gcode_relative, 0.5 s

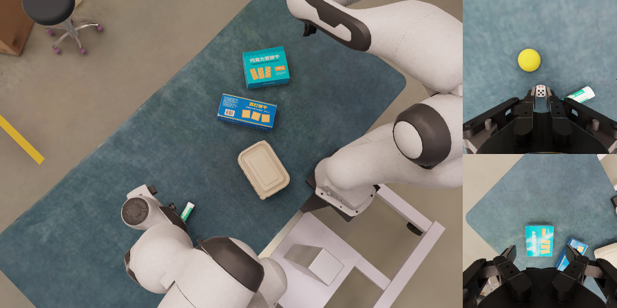R 408 -438 316, 0 0 -100, -81 58 0, 85. L 322 281 53, 0 0 -100, -24 -97 0, 16. Camera 119 156 1233, 16 -16 -97, -71 -71 0

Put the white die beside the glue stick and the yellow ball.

T2 G91 G1 X0.1 Y0.6 Z-6.9 A0.1 B0.1 C-0.1 S0.0
